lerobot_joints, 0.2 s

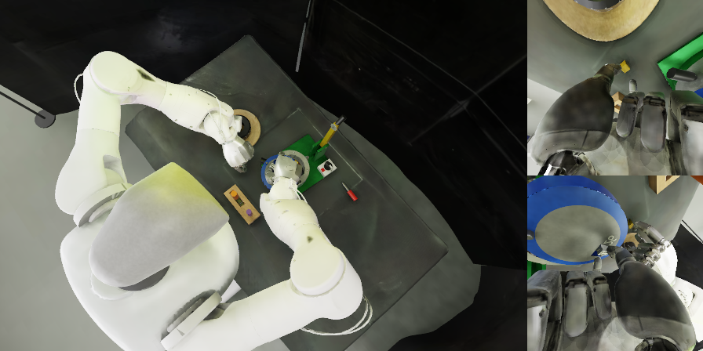R joints 118 -14 -54 107 -47 -34 -24, 421 41 124, 0 37 -93, -100 -7 -3, 22, tips -48 -80 197, -44 -108 196, -27 -77 97, -7 -79 92, 11 -87 82. L joints 105 -49 -45 100 -148 -25 28, 356 154 54, 26 -1 -97, -9 -100 -1, 31, tips -49 73 196, -49 113 195, -27 78 99, -5 79 94, 13 85 84. Camera 222 -158 1119, 14 19 -97, 75 -66 -2
{"right_j1.pos": 118.5, "right_j2.pos": -14.3, "right_j3.pos": -54.4, "right_j4.pos": 106.5, "right_j5.pos": -46.7, "right_j6.pos": -34.1, "right_j7.pos": -23.5, "right_grip.pos": 23, "right_thumb_x.pos": -47.9, "right_thumb_y.pos": -80.4, "right_thumb_z.pos": 196.8, "right_index_x.pos": -44.2, "right_index_y.pos": -108.2, "right_index_z.pos": 196.0, "right_middle_x.pos": -27.2, "right_middle_y.pos": -76.9, "right_middle_z.pos": 96.6, "right_ring_x.pos": -7.4, "right_ring_y.pos": -79.3, "right_ring_z.pos": 91.6, "right_little_x.pos": 11.2, "right_little_y.pos": -86.6, "right_little_z.pos": 81.5, "left_j1.pos": 104.9, "left_j2.pos": -49.1, "left_j3.pos": -44.9, "left_j4.pos": 100.5, "left_j5.pos": -147.7, "left_j6.pos": -25.2, "left_j7.pos": 27.9, "left_grip.pos": 32, "left_thumb_x.pos": -48.5, "left_thumb_y.pos": 73.3, "left_thumb_z.pos": 195.7, "left_index_x.pos": -48.7, "left_index_y.pos": 113.3, "left_index_z.pos": 195.2, "left_middle_x.pos": -26.6, "left_middle_y.pos": 78.0, "left_middle_z.pos": 98.6, "left_ring_x.pos": -5.5, "left_ring_y.pos": 79.5, "left_ring_z.pos": 93.6, "left_little_x.pos": 12.5, "left_little_y.pos": 85.4, "left_little_z.pos": 84.1}

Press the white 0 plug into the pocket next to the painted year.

{"right_j1.pos": 120.3, "right_j2.pos": -13.1, "right_j3.pos": -55.8, "right_j4.pos": 106.9, "right_j5.pos": -46.8, "right_j6.pos": -35.2, "right_j7.pos": -22.0, "right_grip.pos": 14, "right_thumb_x.pos": -47.0, "right_thumb_y.pos": -82.2, "right_thumb_z.pos": 196.0, "right_index_x.pos": -43.7, "right_index_y.pos": -106.8, "right_index_z.pos": 195.5, "right_middle_x.pos": -27.2, "right_middle_y.pos": -76.9, "right_middle_z.pos": 96.6, "right_ring_x.pos": -7.4, "right_ring_y.pos": -79.3, "right_ring_z.pos": 91.6, "right_little_x.pos": 11.2, "right_little_y.pos": -86.6, "right_little_z.pos": 81.5, "left_j1.pos": 104.9, "left_j2.pos": -49.1, "left_j3.pos": -44.9, "left_j4.pos": 100.5, "left_j5.pos": -147.7, "left_j6.pos": -25.2, "left_j7.pos": 27.9, "left_grip.pos": 34, "left_thumb_x.pos": -48.5, "left_thumb_y.pos": 73.4, "left_thumb_z.pos": 195.7, "left_index_x.pos": -48.6, "left_index_y.pos": 113.0, "left_index_z.pos": 195.1, "left_middle_x.pos": -26.6, "left_middle_y.pos": 78.0, "left_middle_z.pos": 98.6, "left_ring_x.pos": -5.4, "left_ring_y.pos": 79.5, "left_ring_z.pos": 93.6, "left_little_x.pos": 12.5, "left_little_y.pos": 85.4, "left_little_z.pos": 84.1}
